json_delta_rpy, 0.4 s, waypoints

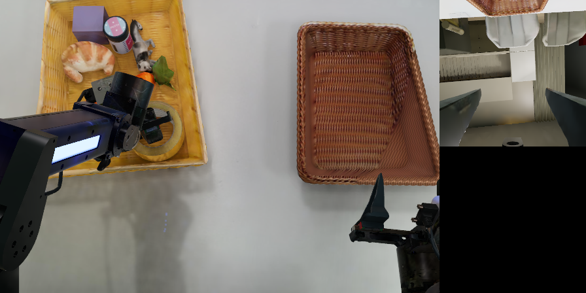R 245 -285 276, 96 -11 -27, 14 99 7, 79. L 395 137 60, 27 10 -96, -31 95 1, 48. Camera 148 -24 897, 25 -1 -97, -4 -100 0

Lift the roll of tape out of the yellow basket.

{"right": {"position": {"x": 18.9, "y": 20.5, "z": 4.3}, "rotation": {"roll": 12.7, "pitch": 6.0, "yaw": 4.9}, "grip": 0.85}, "left": {"position": {"x": 3.7, "y": -2.3, "z": -22.2}, "rotation": {"roll": -0.1, "pitch": -1.0, "yaw": 0.0}, "grip": 0.07}}
